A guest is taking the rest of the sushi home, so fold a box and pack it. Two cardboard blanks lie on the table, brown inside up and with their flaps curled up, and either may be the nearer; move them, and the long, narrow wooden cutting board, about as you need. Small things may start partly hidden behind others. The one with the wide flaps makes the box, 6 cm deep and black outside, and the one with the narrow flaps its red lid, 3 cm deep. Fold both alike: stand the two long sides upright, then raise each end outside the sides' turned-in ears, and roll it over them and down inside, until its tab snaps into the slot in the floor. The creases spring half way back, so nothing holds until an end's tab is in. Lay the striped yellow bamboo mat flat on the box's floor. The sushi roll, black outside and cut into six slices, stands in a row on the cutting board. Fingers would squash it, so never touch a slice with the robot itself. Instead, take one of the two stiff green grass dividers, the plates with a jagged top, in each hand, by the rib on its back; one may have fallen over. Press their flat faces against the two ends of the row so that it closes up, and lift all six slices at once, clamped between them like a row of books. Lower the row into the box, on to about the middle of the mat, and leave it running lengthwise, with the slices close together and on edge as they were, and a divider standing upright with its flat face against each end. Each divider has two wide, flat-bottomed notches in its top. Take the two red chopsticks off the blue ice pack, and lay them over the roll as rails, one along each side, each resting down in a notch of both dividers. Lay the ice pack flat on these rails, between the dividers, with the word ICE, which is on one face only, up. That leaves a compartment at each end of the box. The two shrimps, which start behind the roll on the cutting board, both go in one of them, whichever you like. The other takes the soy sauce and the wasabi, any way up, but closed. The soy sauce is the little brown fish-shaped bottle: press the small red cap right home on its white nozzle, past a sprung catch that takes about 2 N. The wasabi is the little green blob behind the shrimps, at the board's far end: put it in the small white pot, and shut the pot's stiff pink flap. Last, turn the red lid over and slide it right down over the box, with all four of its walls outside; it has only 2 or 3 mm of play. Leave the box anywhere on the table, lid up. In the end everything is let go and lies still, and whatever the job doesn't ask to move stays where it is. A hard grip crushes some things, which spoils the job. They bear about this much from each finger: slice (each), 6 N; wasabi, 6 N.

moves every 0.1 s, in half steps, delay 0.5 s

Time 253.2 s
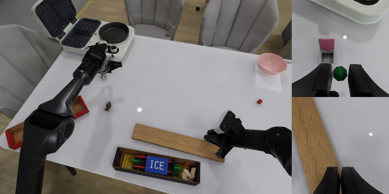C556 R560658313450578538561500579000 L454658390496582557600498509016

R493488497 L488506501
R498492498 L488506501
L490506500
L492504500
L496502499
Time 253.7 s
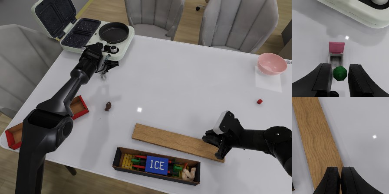C556 R558657312446576536558503581000 L451658390495582557599498512016

hold
hold
hold
L498514509
L496526519
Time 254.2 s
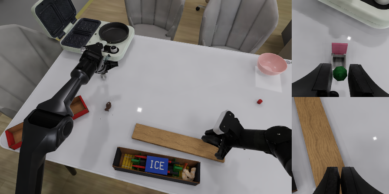C556 R557656311446576536557502582000 L450659391493582557599500513016

L496524517
L495524515500498500500
L499518515
L500514516
L499512515
L498506509
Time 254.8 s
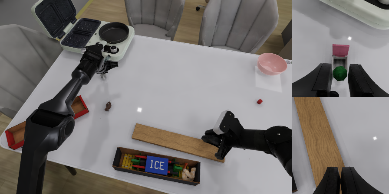C556 R557656311446576536558503582000 L449661392492582557599500513016

L499504506
L501504504
L503508503
L503510503
L503508503
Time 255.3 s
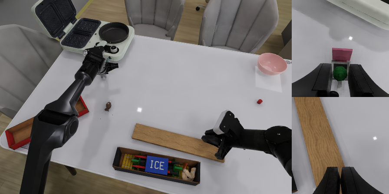C556 R557656311446576536558503582000 L449666395491582556599501514016

L503504503
L503500503
L503498503
L503498503
L503498503
